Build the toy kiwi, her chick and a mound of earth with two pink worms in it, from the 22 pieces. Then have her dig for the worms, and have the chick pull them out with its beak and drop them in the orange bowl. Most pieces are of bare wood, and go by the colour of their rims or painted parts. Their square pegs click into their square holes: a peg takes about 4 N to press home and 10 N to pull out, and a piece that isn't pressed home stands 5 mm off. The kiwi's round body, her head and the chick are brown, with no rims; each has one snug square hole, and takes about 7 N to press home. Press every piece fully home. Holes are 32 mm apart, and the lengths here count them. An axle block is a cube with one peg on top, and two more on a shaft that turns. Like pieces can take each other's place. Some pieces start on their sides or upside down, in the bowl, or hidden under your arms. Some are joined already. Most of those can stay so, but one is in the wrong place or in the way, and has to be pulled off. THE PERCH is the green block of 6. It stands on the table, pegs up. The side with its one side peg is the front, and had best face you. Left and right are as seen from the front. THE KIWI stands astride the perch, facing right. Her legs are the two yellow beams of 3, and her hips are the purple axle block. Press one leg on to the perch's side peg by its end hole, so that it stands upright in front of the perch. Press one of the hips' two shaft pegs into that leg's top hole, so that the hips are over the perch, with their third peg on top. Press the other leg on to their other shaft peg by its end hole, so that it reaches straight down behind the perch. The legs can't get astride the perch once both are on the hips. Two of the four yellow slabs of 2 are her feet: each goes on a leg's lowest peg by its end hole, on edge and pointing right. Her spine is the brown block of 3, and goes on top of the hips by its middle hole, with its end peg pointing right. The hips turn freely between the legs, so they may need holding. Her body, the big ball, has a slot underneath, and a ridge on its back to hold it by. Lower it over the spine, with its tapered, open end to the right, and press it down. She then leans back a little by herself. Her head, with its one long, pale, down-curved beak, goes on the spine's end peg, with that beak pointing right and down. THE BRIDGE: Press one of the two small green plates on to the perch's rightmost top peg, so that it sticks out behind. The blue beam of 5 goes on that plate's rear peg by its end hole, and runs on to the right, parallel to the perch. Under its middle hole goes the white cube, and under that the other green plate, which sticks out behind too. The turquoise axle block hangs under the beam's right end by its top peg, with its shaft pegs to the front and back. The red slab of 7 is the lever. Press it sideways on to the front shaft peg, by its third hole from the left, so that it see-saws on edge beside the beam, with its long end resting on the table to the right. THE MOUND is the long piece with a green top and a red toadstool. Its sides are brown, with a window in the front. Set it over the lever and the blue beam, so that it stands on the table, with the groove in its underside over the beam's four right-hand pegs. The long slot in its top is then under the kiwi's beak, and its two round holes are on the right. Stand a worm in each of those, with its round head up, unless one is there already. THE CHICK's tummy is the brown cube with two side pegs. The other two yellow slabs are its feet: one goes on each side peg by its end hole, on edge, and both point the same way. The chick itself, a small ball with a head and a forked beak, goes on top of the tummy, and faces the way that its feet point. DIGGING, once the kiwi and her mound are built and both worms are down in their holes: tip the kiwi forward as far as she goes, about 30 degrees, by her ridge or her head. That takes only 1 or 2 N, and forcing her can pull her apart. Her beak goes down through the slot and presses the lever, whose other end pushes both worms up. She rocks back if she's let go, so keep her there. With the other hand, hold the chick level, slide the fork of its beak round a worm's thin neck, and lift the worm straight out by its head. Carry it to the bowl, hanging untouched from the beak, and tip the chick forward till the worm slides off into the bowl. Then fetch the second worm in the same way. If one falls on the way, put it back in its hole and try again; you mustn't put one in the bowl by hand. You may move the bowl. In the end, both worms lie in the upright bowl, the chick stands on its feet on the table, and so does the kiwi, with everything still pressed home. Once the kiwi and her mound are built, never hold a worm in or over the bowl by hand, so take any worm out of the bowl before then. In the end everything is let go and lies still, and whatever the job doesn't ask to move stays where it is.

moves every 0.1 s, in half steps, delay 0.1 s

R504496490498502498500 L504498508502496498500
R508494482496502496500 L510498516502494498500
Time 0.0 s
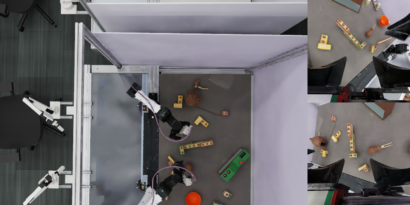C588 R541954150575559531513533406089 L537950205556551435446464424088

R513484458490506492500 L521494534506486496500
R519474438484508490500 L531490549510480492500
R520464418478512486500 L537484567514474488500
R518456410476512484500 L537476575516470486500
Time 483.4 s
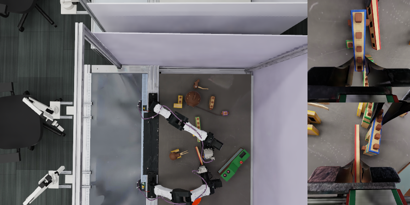C588 R577997150483550585593479531015 L583993184503587451400499491031

R508492498
R506494498
R508494498
R508494498
R508494498
R506494500
R506496500
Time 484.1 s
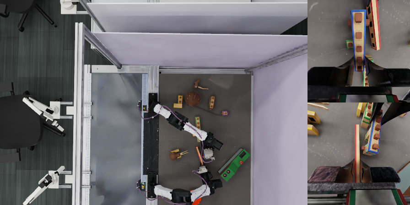C588 R577997150483550585593478531015 L583993184503587451400499491031

R506496500
R504496500
R504496498
R504498498
R504498500
R504498500
R504498500
R504498500
R504498498
R504496498
R504498500
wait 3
R500498492
R498498488498500500490
R498498484
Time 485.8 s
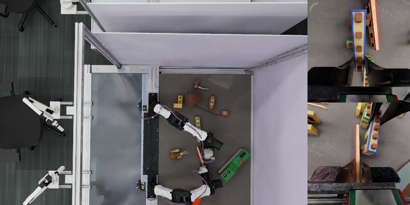C588 R578996150484550585592478531015 L583993184503587451400499491031

R498498486
R498498492
R498500498
R496500500
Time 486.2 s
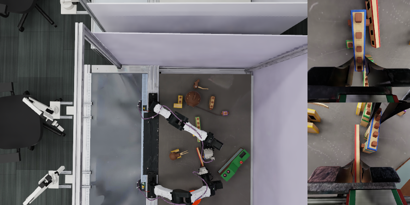C588 R578996148484551585593478531015 L583993184503587451400499491031

R500500500
R502500500
R508500500
R510500502
R506502500
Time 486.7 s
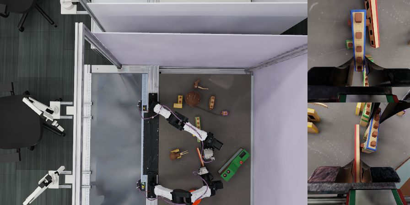C588 R579996148484551585593478531015 L583993184503587451400499491031

hold
hold
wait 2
R498502502508500500490
R494504504516500502490
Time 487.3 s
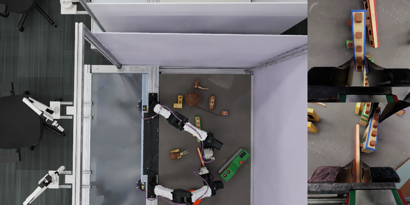C588 R579996148484551585593478531015 L583993184503587451400499491031

R494502506516500502490
R494496510514500504490
R494488514512500504490
R494484518510502504490
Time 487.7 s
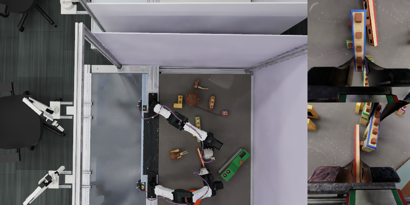C588 R580998147484549586592477531015 L583993184503587451400499491031

R496482518510502502490
R496482520510502502490
R498480518510502502490
R498480520510502502490
R498480518510502502490
R498480518510502502490
R498480518510502502490
R498480516508502502490
R498482516508502502490
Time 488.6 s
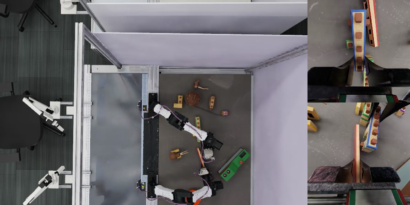C588 R579997148483548586593477530015 L583993184503587451400499491031

R498482516508502500490
R498484514506502500490
R498484514506500500490
R498484514506500500490
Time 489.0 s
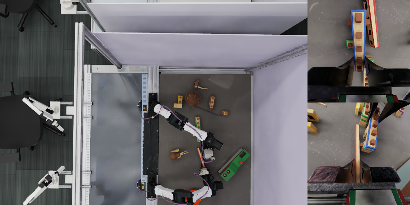C588 R579997148484547587593478529015 L583993184503587451400499491031

R498484514506500498490
R498484514506500498490
R498484514506500498490
R498484514506500498490
R498486514506500498490
R498486512
R500486510
R500488508
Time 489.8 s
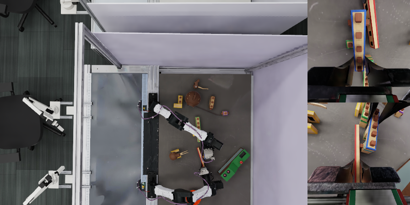C588 R579997149483546587593478529015 L583993184503587451400499491031

R500488508
R500488508
R500488506
R500488506
R500488506
R500488506
R500488506
R500488506
R502490504
R502492502
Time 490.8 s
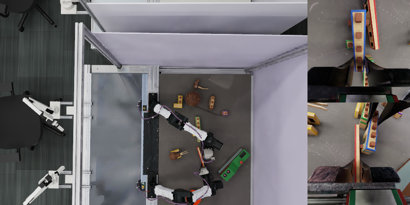C588 R579996150483545588593478529015 L583993184503587451400499491031

R502494502
R502494500
R508486506504500496490 L488504498500502506490
R514478512508502492490 L476510496500504510490
R516476514510502492490 L472512497500506512490
R520472516510504492490 L468514497502506512490
R516472516510506496490 L470514499502506514490
